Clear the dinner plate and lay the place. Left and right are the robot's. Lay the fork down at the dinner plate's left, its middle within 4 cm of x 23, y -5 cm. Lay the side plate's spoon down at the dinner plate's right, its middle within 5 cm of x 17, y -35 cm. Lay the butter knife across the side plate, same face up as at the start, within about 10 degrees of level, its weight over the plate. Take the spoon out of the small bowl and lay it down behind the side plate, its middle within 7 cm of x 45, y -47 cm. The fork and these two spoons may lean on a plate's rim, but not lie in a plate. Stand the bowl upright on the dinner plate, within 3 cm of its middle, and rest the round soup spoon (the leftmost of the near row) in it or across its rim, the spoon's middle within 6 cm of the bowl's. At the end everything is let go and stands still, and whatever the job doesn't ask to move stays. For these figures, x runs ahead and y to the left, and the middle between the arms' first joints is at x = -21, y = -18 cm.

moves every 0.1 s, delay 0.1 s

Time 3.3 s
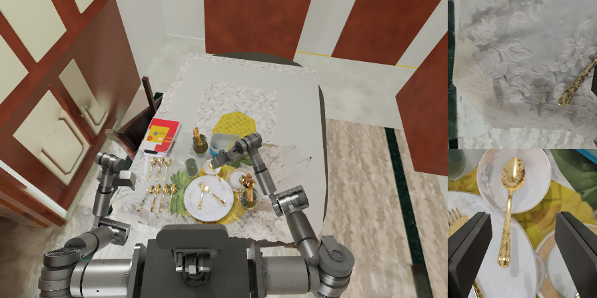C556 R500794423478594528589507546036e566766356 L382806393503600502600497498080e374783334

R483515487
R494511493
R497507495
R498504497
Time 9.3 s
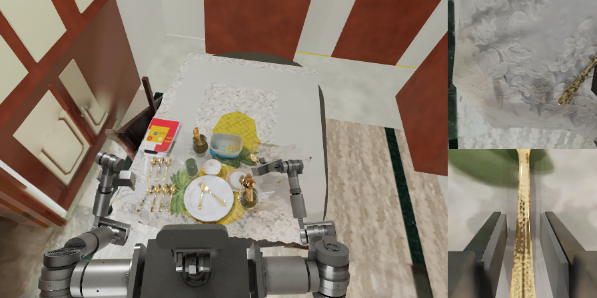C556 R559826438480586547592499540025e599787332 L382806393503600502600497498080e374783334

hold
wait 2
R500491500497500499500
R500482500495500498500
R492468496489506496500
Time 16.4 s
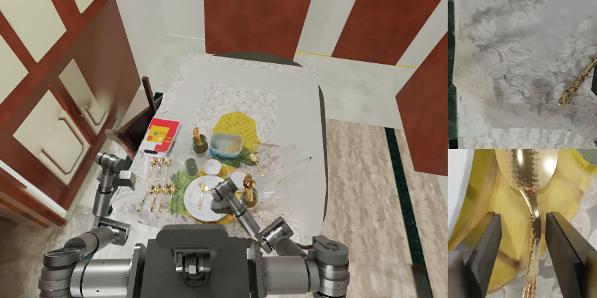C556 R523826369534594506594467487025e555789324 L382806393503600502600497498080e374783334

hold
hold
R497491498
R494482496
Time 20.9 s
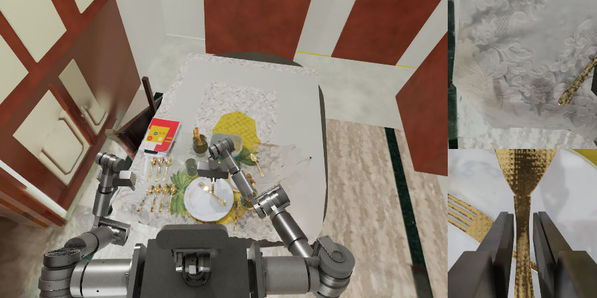C556 R499812414500600504600500494010e551762354 L382806393503600502600497498080e374783334

R560498511499495499490
R555506498500496500490
R553513490500496500490
R536514491
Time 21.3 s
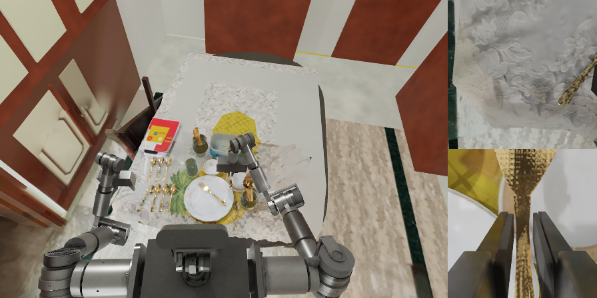C556 R522813416500600504600500503010e564766356 L382806393503600502600497498080e374783334

R521513496
R509507498e502508493
R503502499e497504495
R498500499
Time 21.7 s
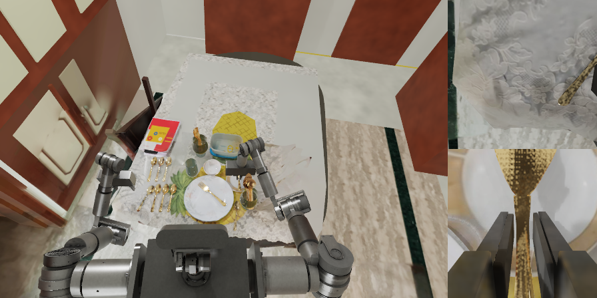C556 R528816415500600504600500502010e570771353 L382806393503600502600497498080e374783334

R499500499
hold
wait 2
R500506500
R500512500
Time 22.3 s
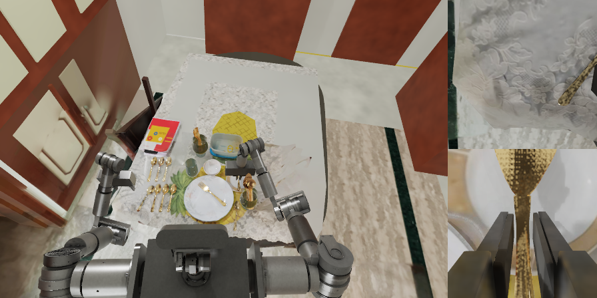C556 R527817415500600504600500503010e570771352 L382806393503600502600497498080e374783334

R500515499
R500517499501499500490
R500513499
R501508498
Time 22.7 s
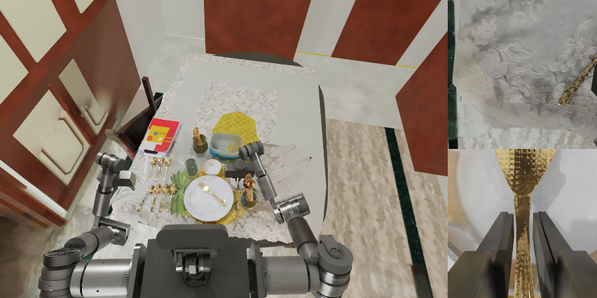C556 R527823415500600505600500504010e570773351 L382806393503600502600497498080e374783334

R500503499500500500516
R500500500500500500516
R500500500500500500507
Re495501498
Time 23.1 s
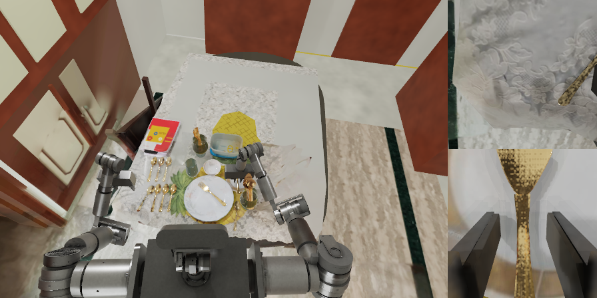C556 R527823415500600505600500504026e570774350 L382806393503600502600497498080e374783334

Re495501498
hold
hold
hold
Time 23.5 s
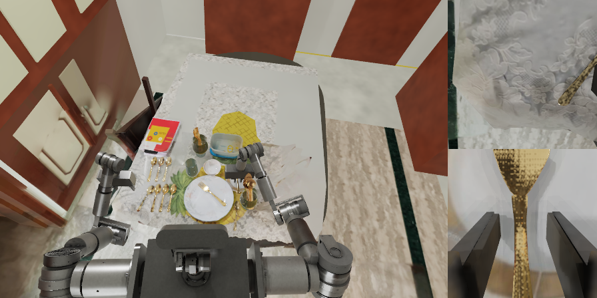C556 R527824415500600505600500504026e569774349 L382806393503600502600497498080e374783334

hold
hold
hold
R501491502 L509499500500498500500
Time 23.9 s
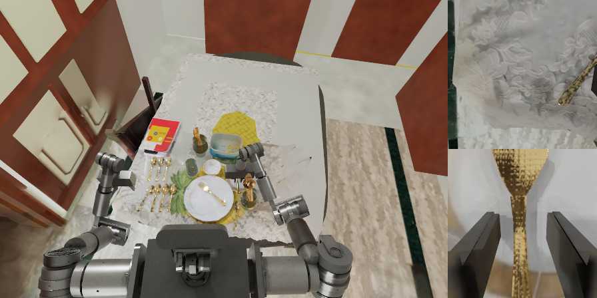C556 R527824415500600505600500503026e569773350 L382806393503600502600497498080e376783334

R501482505 L518498500500496500500
R503468520502506502500 L538496501500492499492
R506457532504511504500 L552494501501488498492
R508461538506514506500 L563493501501487497489
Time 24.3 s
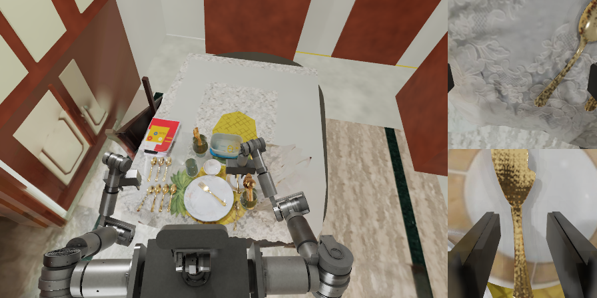C556 R528812421497600507600503496026e569769354 L395805393502600502599497511074e385783335

R509469540508516506500 L567494500501486497491e540496504
R508480528506512504500e495490506 L568493500501486497490e535494503
R505488516503507502500e493494502 L565493500501487498491
R500495507501503501500 L566493501501487498489
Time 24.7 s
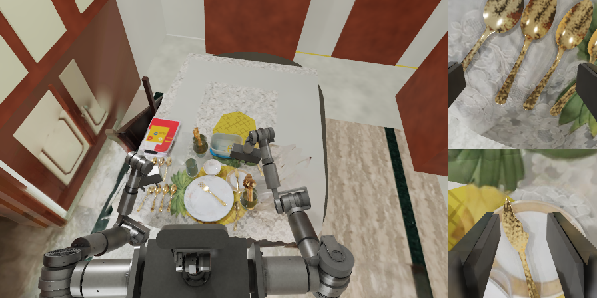C556 R531803434493598516597510478026e569764358 L422802394505600505594494534060e402782337

R500498502 L568492499501486498492e537489502
L567492499501486498490e531487503
L565493501501487499491
L565492500501486498489
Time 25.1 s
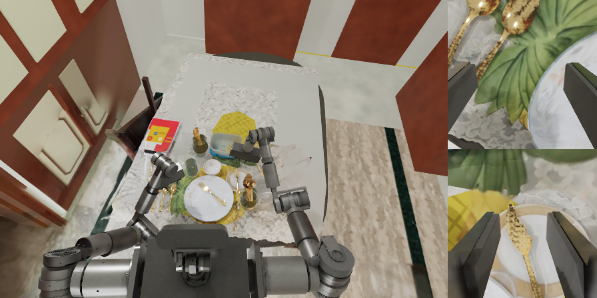C556 R531803434493598516597510478026e568763358 L450800395506600508583491555046e415776339

L564492500501487499491e504477524
Re494501498 L561494501502487500490e501470530
Re493501497 L560494502503487500492
R497500499 L551502503502491501494
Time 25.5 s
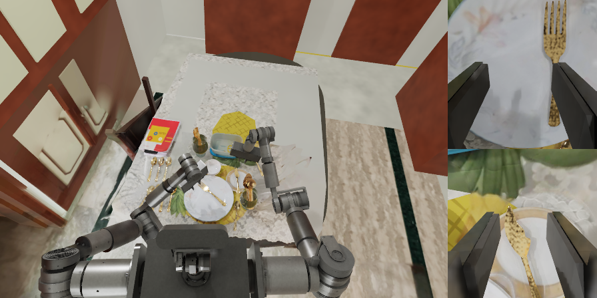C556 R531802435493598517597511478026e567763358 L478798395507599511568488572033e419766348

L543509503501495501500e505466523
L526510503
L511508503
L507504501
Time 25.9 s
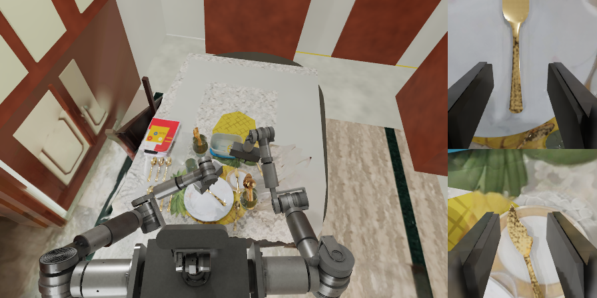C556 R531802434493598517597511477026e566763358 L491802396506599512565487575030e421756354

hold
hold
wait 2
L500510499498500501500
L500521499497500502500
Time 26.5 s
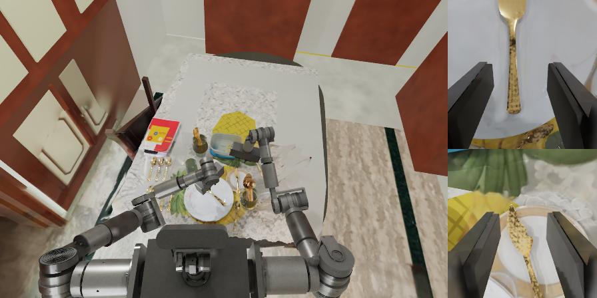C556 R531802434493598517597510478026e566763358 L492803396506599511565488575030e422755355

L500538499494500503500
L500552498492501504500
L498543500495500504500
L498531501497500503500
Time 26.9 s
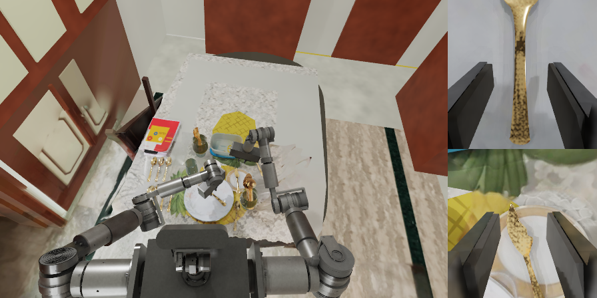C556 R531802434493598517597510478026e566763358 L492821395501600502565498576030e422753356

L498517501
L497507503
L499502500
L500500500
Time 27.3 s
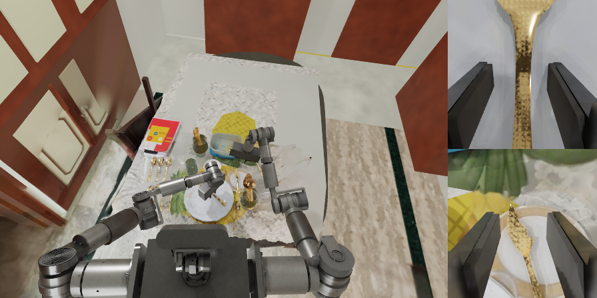C556 R531802434493598517597510478026e566763358 L492826396500600500566500575030e423752357

hold
hold
L500500500500500500471
L500500500500500500471
L500500500500500500486
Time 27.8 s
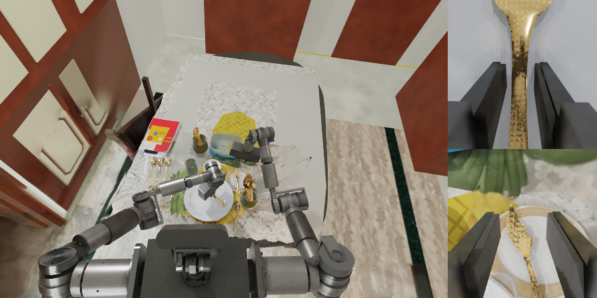C556 R531802434493598517597510478026e566763358 L492826396500600500566500575015e422751357

L500500500500500500486
L500500500500500500486
L500491500
L500482500
L492473499501506500490
L484467498501512500490
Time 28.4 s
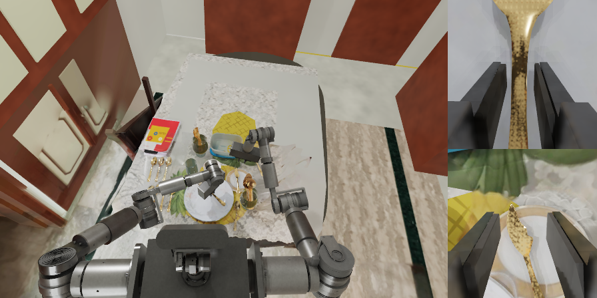C556 R531802434493598517597510478026e566763358 L491819394500600500569500573015e420752357

L469479497500521500490e474517501
L459491496500528500490e466527496
L456501491499530499490
L451505492500531500490
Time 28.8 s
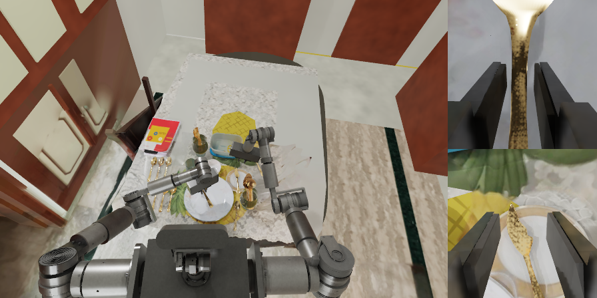C556 R531802434493598517597510478026e566763358 L477812392501600501592499539015e408757358

L448505494501531500490e455524492
L447506494500531500490e458527487
L453511490499525500490
L453515492500520500490
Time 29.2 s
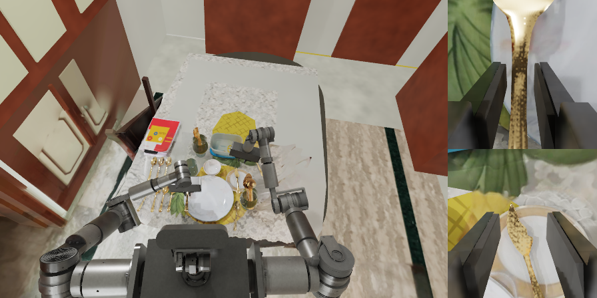C556 R531802434493598517597510478026e566763358 L456815389501600501600499494015e390766355

L466514495500510501490e478522482
L478512498e497525479
L496509495
L499503498
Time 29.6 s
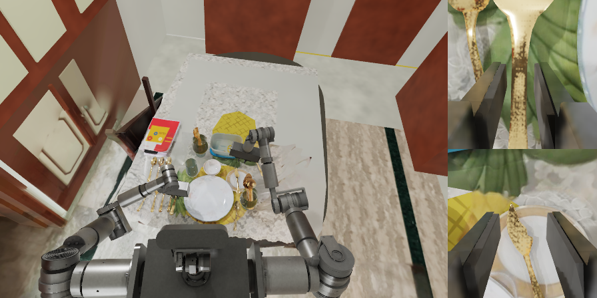C556 R531802434493598517597510478026e566763358 L445820387499600501599501486015e382771350

hold
hold
L502506499
L504511499499499499490
L504515498e512515486
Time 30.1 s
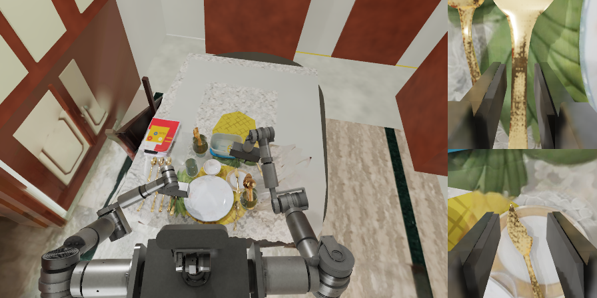C556 R531802434493598517597510478026e566763358 L446822387500600501599500486015e383774348

L505517499e516518482
L507513495
L503507497499499500490
L501503499500499500514
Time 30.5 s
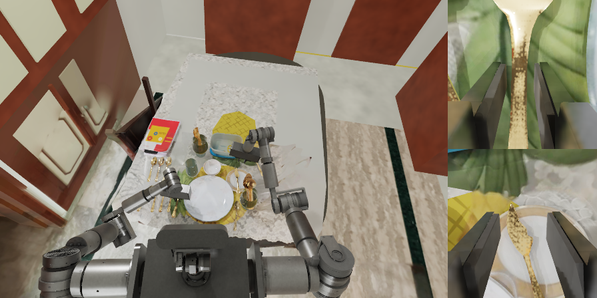C556 R531802434493598517597510478026e566763358 L447827387500600500599500487015e387778344

L501500499500500500513e508507492
L500499500500500500505e508506493
L503500498
hold
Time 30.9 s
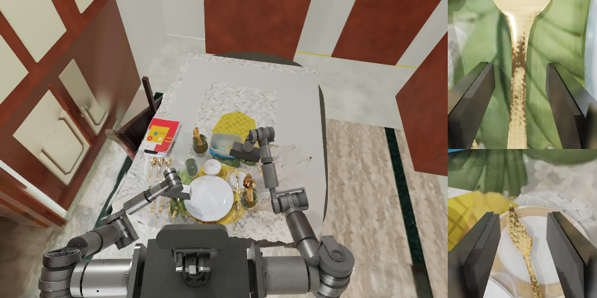C556 R531802434493598517597510478026e566763358 L448827387500600500599500487028e388779342

hold
hold
hold
hold
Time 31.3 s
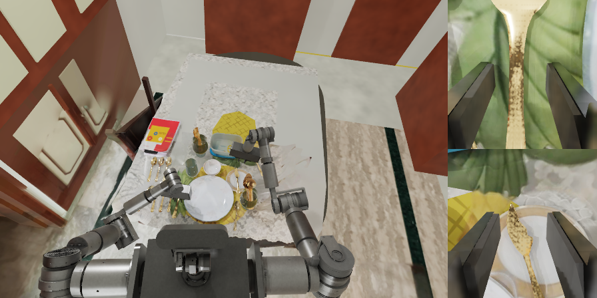C556 R531802434493598517597510478026e566763357 L448827387500600501599500487028e389779343

hold
R492500499501503502505 L500491500
R484499497501506504505 L499481501
R465501493502511507505 L487466502502502500500
R450502491504515510500 L474455503504503499500
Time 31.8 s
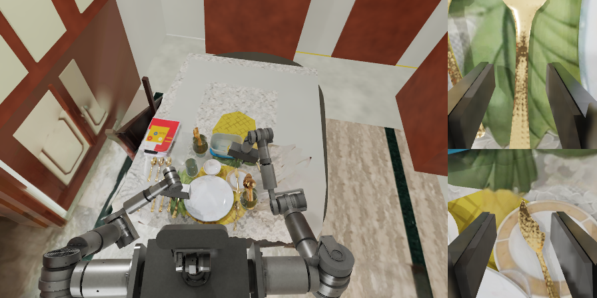C556 R524802434489597520593517467033e562765355 L446819386500600501599500485028e387778343

R450509488503511508500 L465461504505504498500e478497502
R456515489502507505500 L459471505506505499500e471499498
R470514492501503503500 L470482502505504499500
R482511494 L480490502503502500500
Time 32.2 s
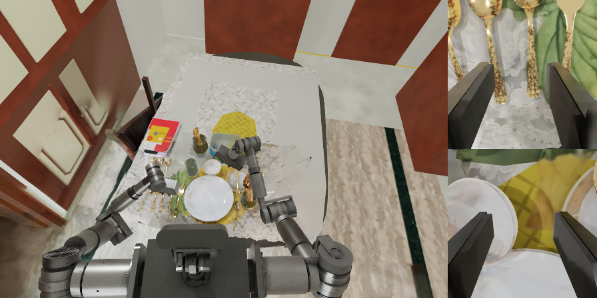C556 R506806430483595525586527457034e554769349 L431805387502600509598500479028e380776345

R493506497 L490495501
R498502499e503500502 L497498501
Re504499503
R502500501
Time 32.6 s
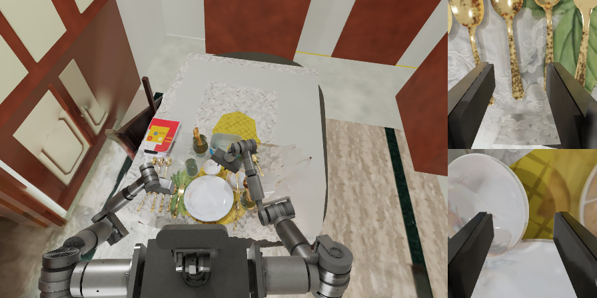C556 R505808428483595525586527457034e553770348 L429805387502600509598500479028e377776344

hold
hold
R498513502495500502500
R496526504491500504500
R496531505492500504500
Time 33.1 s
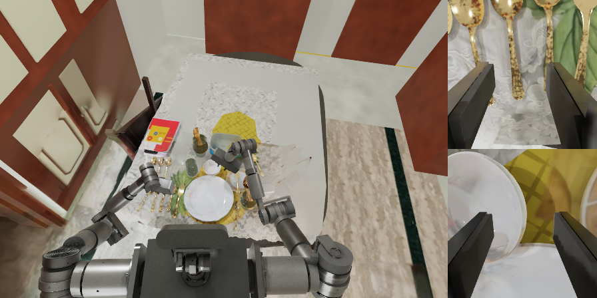C556 R504814429480596518586526455034e553769349 L429805387502600509598500479028e377776344

R495532505494500503500
R497521502496500501500
R499508500
R499502501
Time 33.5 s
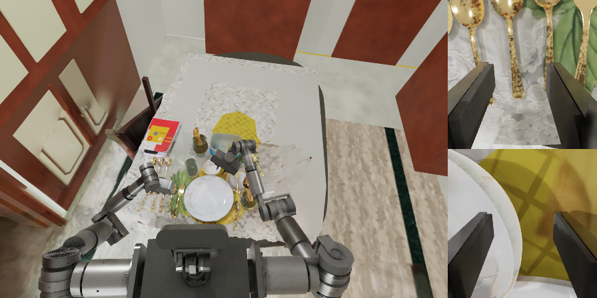C556 R503823431478597513585525454034e553766351 L429805387502600509598500479028e377776344

hold
hold
hold
R500500500500500501466
